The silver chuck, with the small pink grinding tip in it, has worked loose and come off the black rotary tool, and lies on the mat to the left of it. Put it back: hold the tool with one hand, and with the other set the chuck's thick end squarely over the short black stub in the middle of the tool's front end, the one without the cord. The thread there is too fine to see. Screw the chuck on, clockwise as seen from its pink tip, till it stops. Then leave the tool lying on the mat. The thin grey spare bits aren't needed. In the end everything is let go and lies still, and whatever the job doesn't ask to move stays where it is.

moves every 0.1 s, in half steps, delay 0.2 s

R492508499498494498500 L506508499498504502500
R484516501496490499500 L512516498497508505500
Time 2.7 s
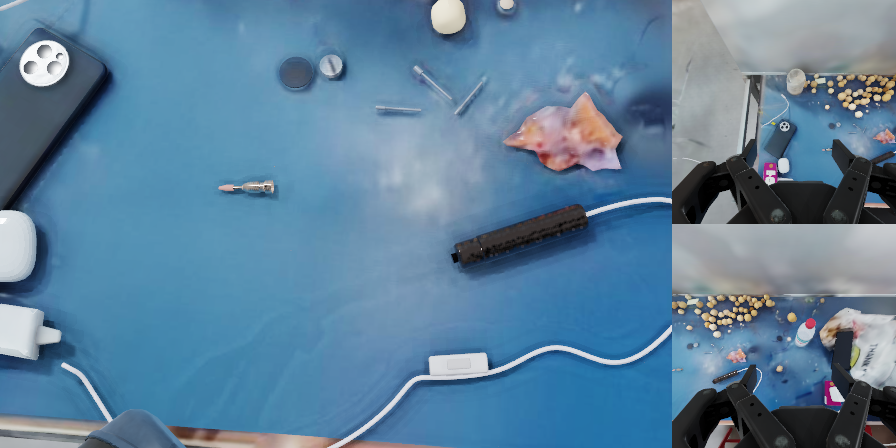C573 R594578298503587549600500493088 L425576315504586550600500493087

R464538501489476498500 L528540497494518509500
R447552501487466496500 L540558497492524512500
R421580502483446495493 L560588493486538515490
R407596501481434495493 L570604491485546517490
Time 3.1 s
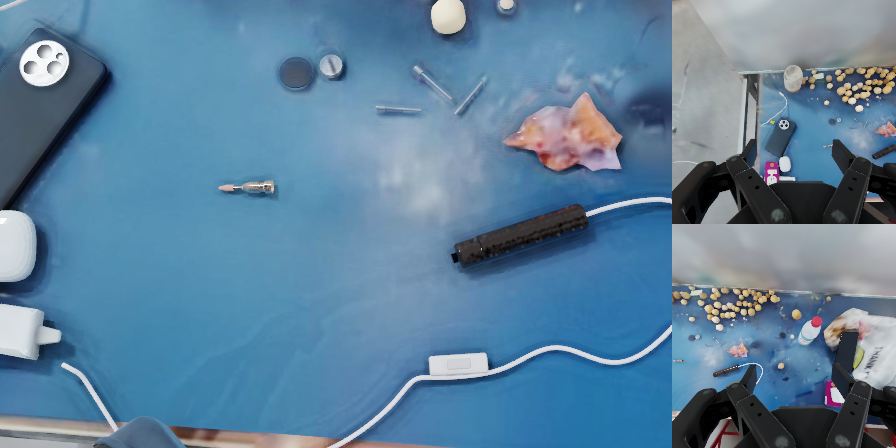C573 R589584298499590545600499506088 L429582314504588547598504483087

R391618502480420500485 L582624491481556520480
R384624501480414504492 L586634490482560522489
R383634503485410509485 L586642490481564520479
R387634502490410512492 L583644489481566518489
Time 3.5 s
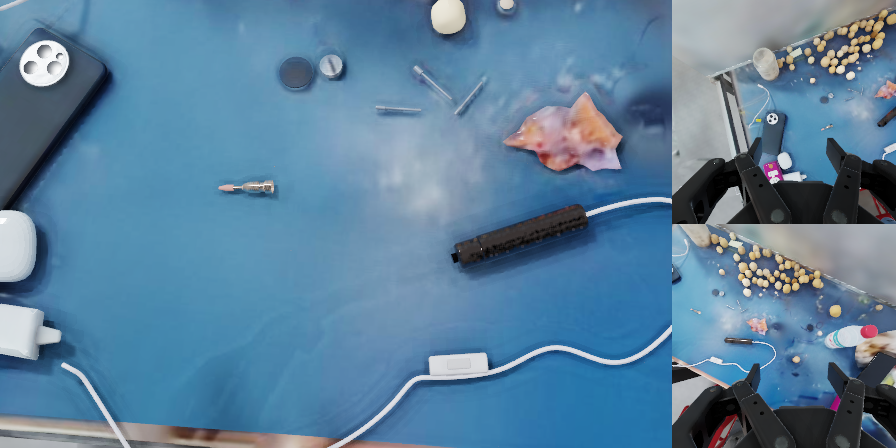C573 R570603299482594529586501550073 L443602313507593536587512452067

R391640502495410517484 L577646490482566513480
R394640501497412519492 L575648490482566511490
R402648500503414526485 L568650492483568509480
R409650500507414529492 L565652490483568507489
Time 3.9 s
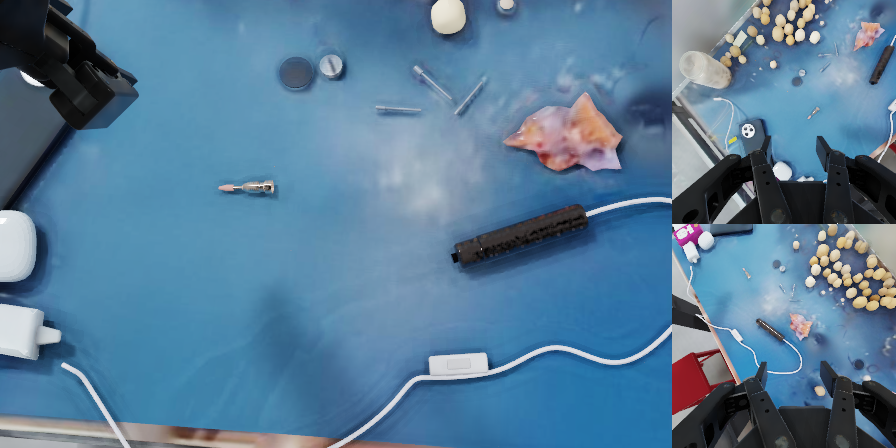C573 R550629299462592508545511589058 L458629311510597522558512419046

R427646499510422533492 L551648491485564505490
R439640499512428532500 L541640492486560503500
R463616499512444530500 L524616496490548500500
R475598498511454526500 L517596495489540498500
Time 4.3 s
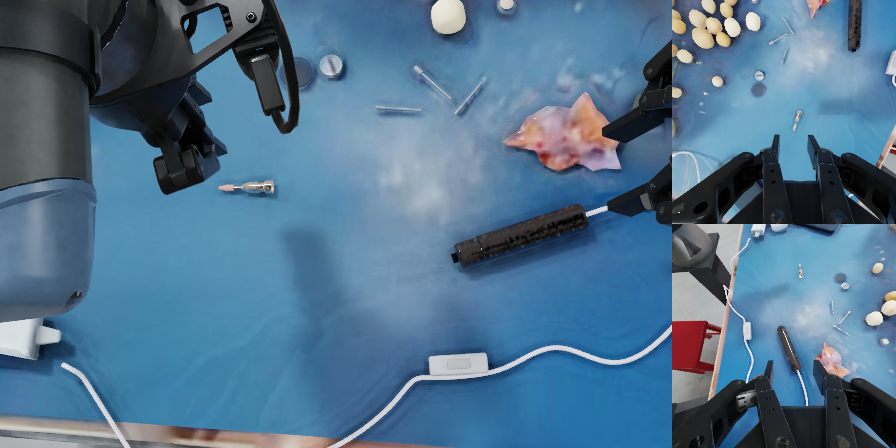C573 R534658299444582487488507599050 L468658310513599506516504401035

R492564499507472517500 L507564495494524499500
R496544499504482511500 L504544497496518499500
R500518500503492506500 L500518498498508500500
R498506502 L500508498
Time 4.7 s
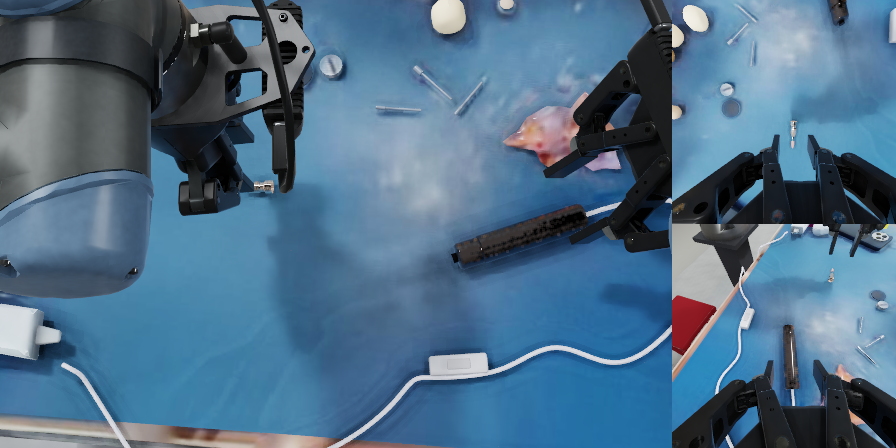C573 R532669299439577480471501596050 L470669309514599501501501400035

hold
hold
hold
R494506499500500500495 L502508502502500500495
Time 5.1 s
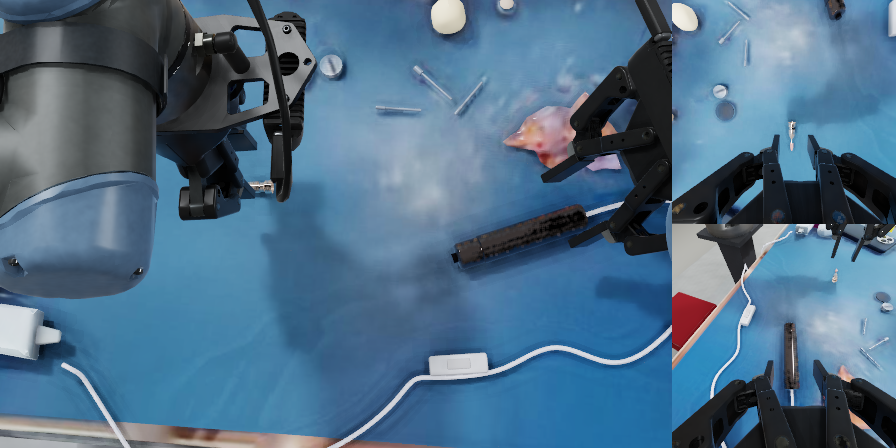C573 R532670299438576480469500595050 L470670309514599499499499400035

R489512496500500500495 L502518502502500500495
R480528491500500500491 L504540499500500500492
R478540490 L505554495
R482540491 L505552495
R493532495 L503538495
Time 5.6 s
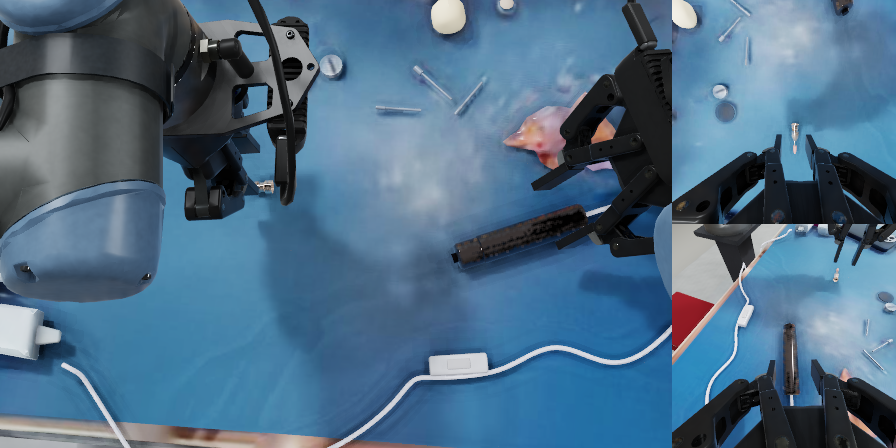C573 R529674298438576480469500595041 L470675310514599500499500400027

R499520496 L501522496
R500514498 L501516494
R500506498500502500493 L501508494500500500493
R500502498500502500493 L501506496500500500493
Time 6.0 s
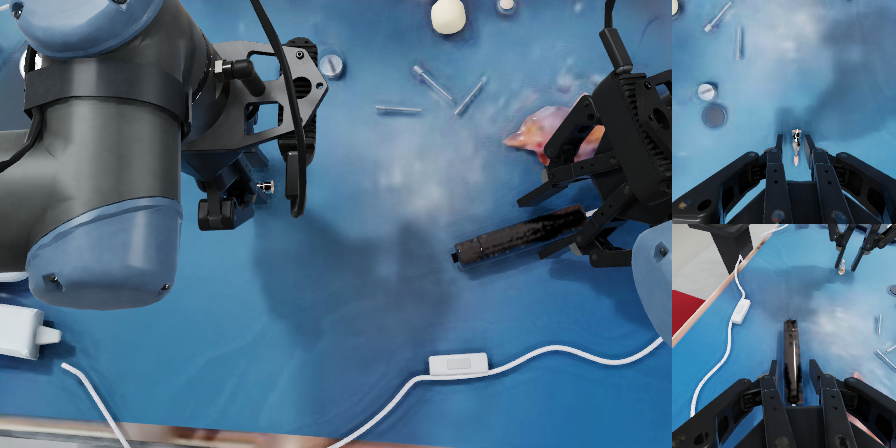C573 R528679297438576480469500595041 L471680310514599500499500400027

R500500498500500500460 L501502496500500500473
R500500498500500500466 L501502496498500500479
R498500498500500500467 L499502496498500500480
R498500500500500500477 L499502496498500500490
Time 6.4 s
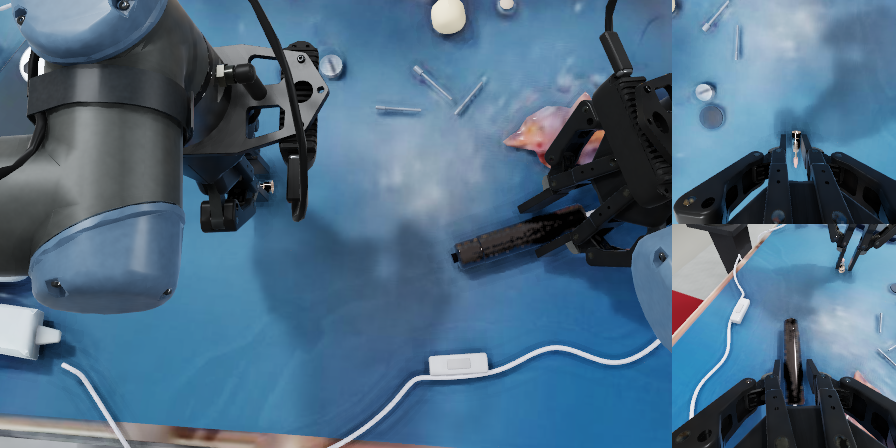C573 R528679297438576480470500595024 L471681310514599500499500400010

R500500500500500500477 L500502498500500500490
R500500500500500500477 L500502498500500500490
hold
hold
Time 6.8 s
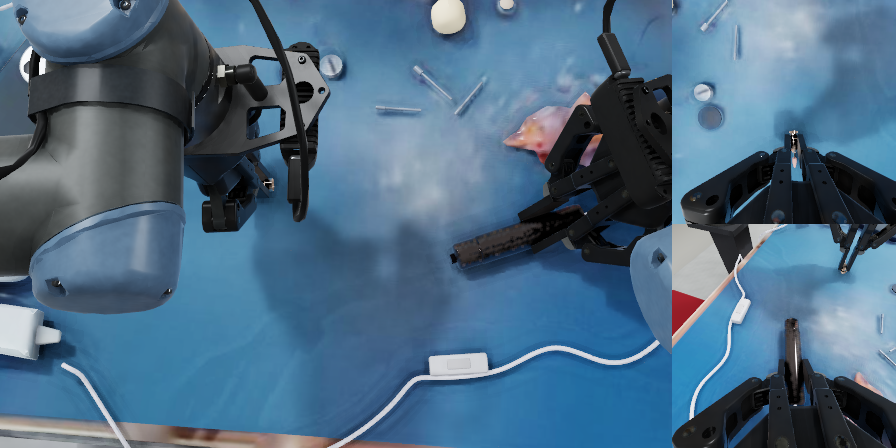C573 R528679297438576481470500595024 L471681310514599500499500400010

hold
R500496500 L500492498
R500490500 L500484498498500498490
R500478502 L509460496487496496490
R501468506504500501490 L518442501479492494490
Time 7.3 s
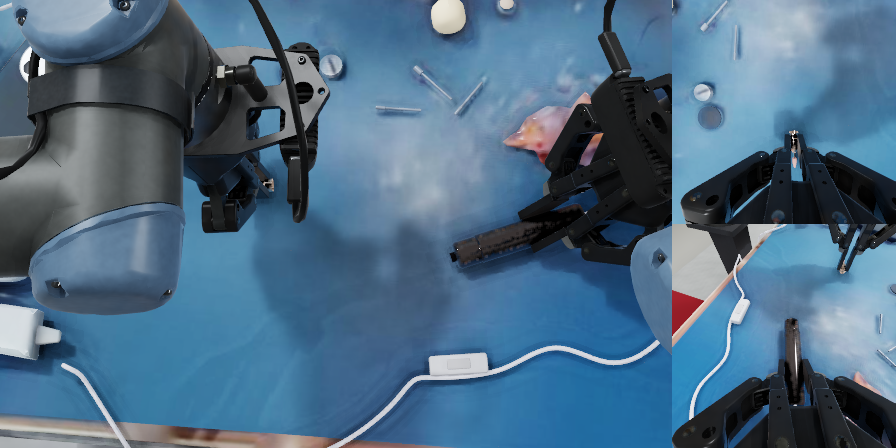C573 R528679297438576480470500595024 L471680308514599499499499400010

R501458514515500505490 L544430494462486491490
R500456522526500509490 L563434488451484489490
R499458531539500515490 L585450486441480490490
R501462536546500516490 L593466487440480493490
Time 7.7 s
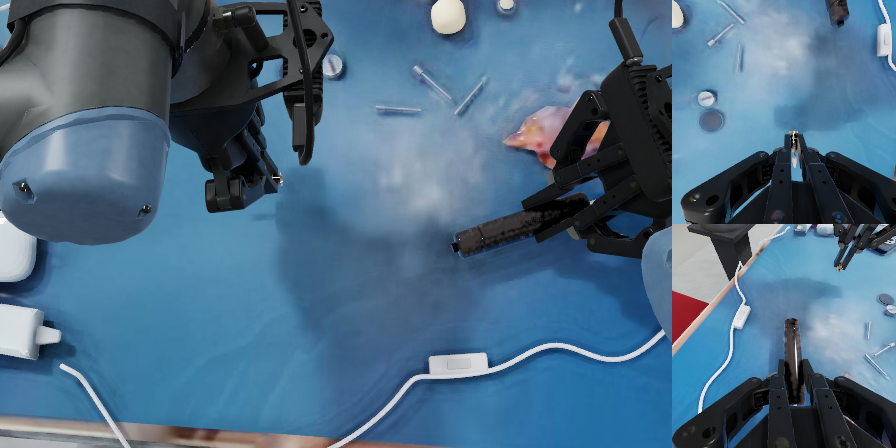C573 R528672299436576486470492595024 L477669307520596479505477403010

R502468542550500517490 L598480492438482495490
R502474546550500515490 L599486496438484495490
R502484544547500514490 L588492504442486496490
R501488540545500512490 L579496510447488500490
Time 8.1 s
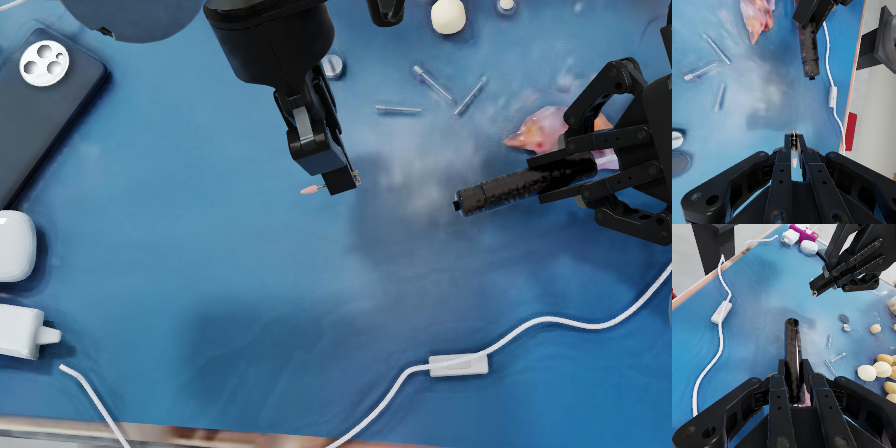C573 R528665308428568512473457586024 L496665304528577442515437424010

R501494528532500508490 L555496512464492501490
R501496518521500506490 L538498509476494500490
R501500506509500502490 L515498505490496500490
L507498505
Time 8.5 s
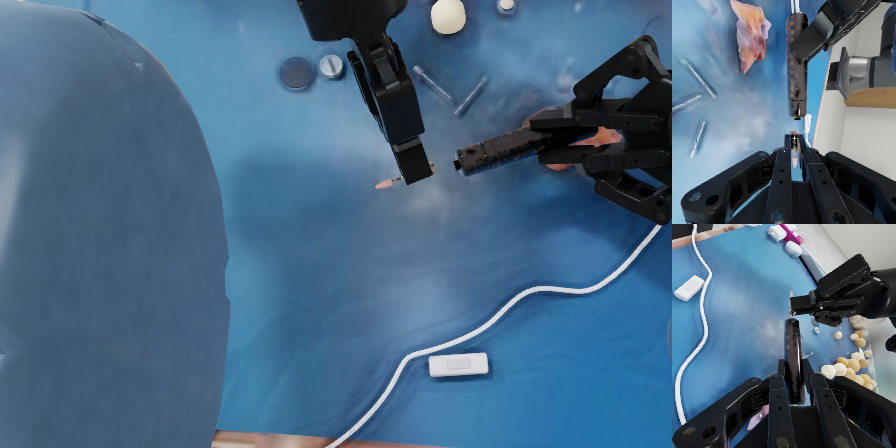C573 R528664313424561524476440576024 L506664305532562428519422441010

L501498504
L501498504
L501498504
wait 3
L507500503
R500500502 L513498504502498498490
L515500503
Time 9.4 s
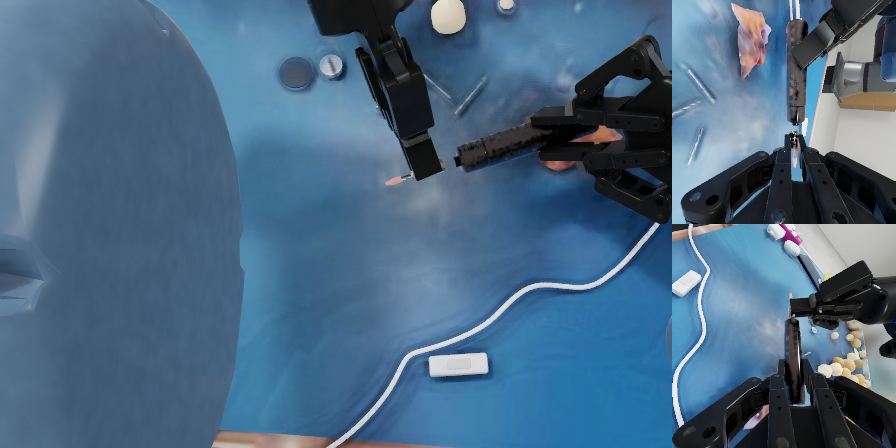C573 R528664313424560525476439575024 L506664306532561428519421442010

L515500503
L513502502
L513502504
L509502502
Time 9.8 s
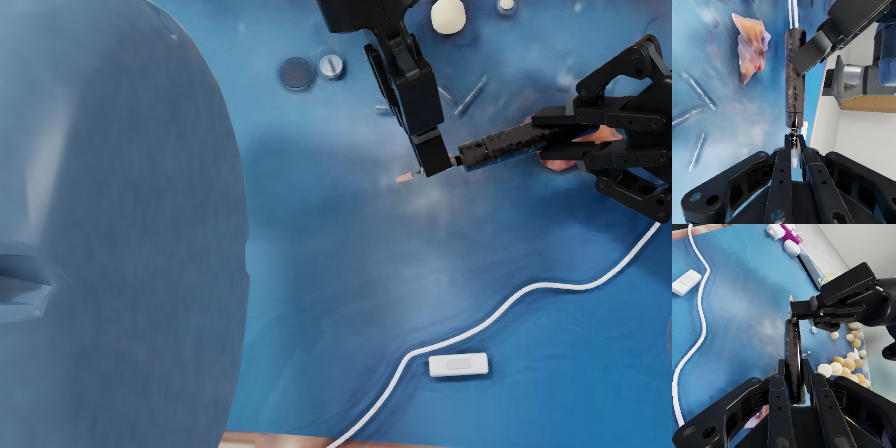C573 R529664313424560525476439575024 L509664307533561428519421441010

L509500502
R498500498491500498490 L509500502511500504490
R498500498481500495490 L507500503523500506490
R498498498466500490490 L506500501541500511490
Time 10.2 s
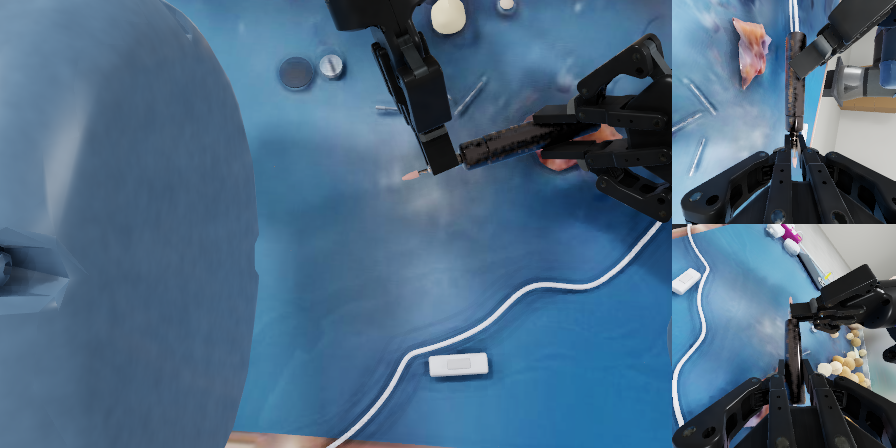C573 R529664313425562523476442577024 L510664307532564430520423439010

R496496499457498488490 L504498499549500513490
R495496497455498488490 L504498499554500517490
R495496497459498487490 L504498499552500515490
R495498497474500493490 L502500498534500510490
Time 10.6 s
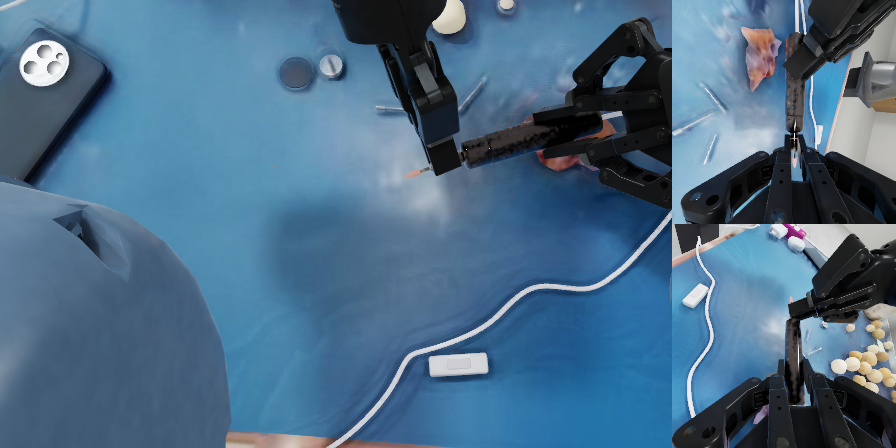C573 R529664313430571508472462588024 L510664307526582449525444421010

R496496499487500496490 L500498498517500503490
R496498499
hold
hold
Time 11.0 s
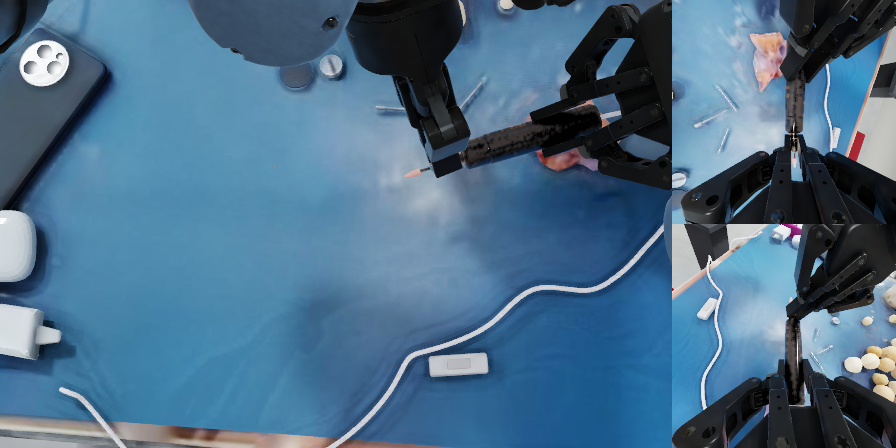C573 R529664313432574499471474592024 L510664307522590463527457414010

hold
R498498500491500498490 L504502499511500502490
R498498500483500495490 L506502499520500507490
R498498500468500490490 L504500501539500513490
R498498498457498488490 L504500499550500515490
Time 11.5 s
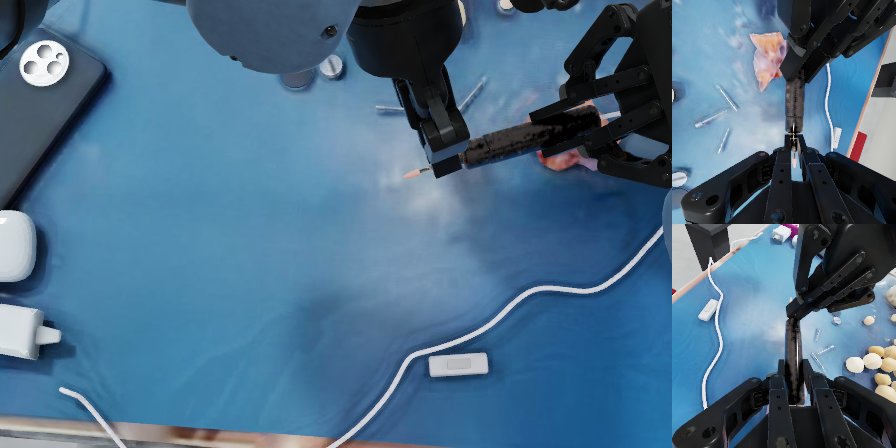C573 R529664313434575496471479593024 L510664307520592468528463412010

R496496499450498485490 L502500500560500517490
R498498498450498485490 L502500498558500518490
R496498499455500486490 L502500500554500517490
R498500498459500487490 L502498500550502515490
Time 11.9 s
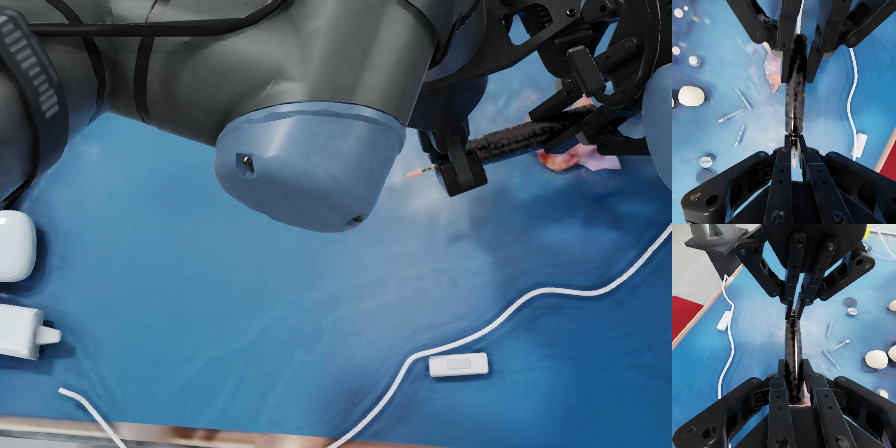C573 R529664313441576474470509595024 L510664308510600500531497405010

R498500498474500493490 L500500498530502509490
R496500499487500496490 L497498496515500503490
L497500496
hold
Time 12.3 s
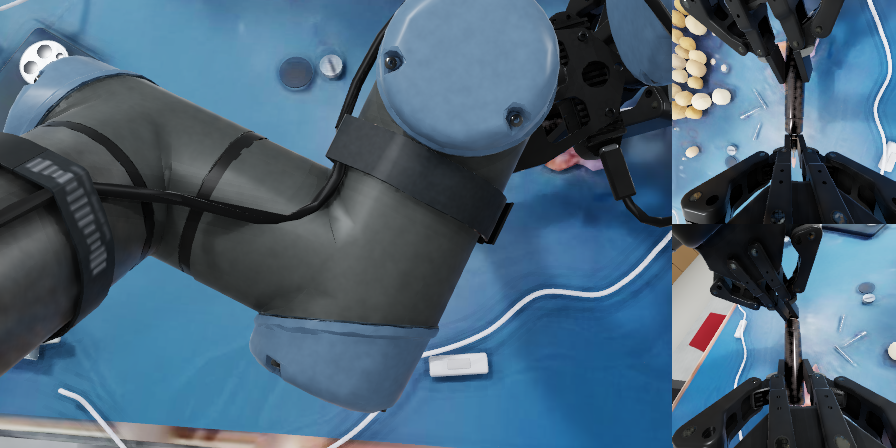C573 R529664313445573460471528591024 L510664308503598522529520406010

hold
hold
L498502498502500500514
L498502498500500500513
